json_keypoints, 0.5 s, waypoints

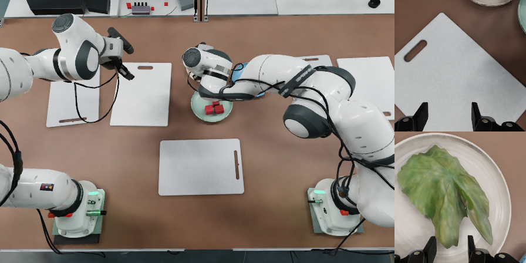R 597 -29 42, 43 -23 -88, 36 -85 39, 41. L 490 322 203, 19 -22 -96, -75 -66 1, 55. Camera -92 26 1038, 36 1 -93, -1 -100 -1
{"right": {"points": [545.5, -2.0, 147.3, 585.7, -3.7, 30.3, 607.5, -54.9, 54.2]}, "left": {"points": [467.4, 347.8, 318.1, 461.7, 296.6, 203.4, 517.9, 346.5, 203.0]}}

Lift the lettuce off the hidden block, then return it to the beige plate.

{"right": {"points": [553.3, 2.9, 138.3, 601.4, -15.4, 29.5, 609.0, -32.1, 37.5]}, "left": {"points": [471.5, 336.1, 315.4, 465.9, 285.3, 200.5, 522.6, 335.5, 200.5]}}
